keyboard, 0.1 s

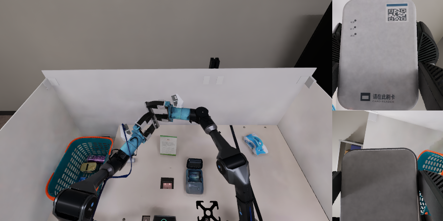R -89 606 597, -98 5 20, 10 96 24, 88. L -80 617 547, 58 -22 78, -6 -97 -23, 87. Camera 1074, -2 71 70, 100 3 0

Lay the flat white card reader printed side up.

R> z6 L> x41
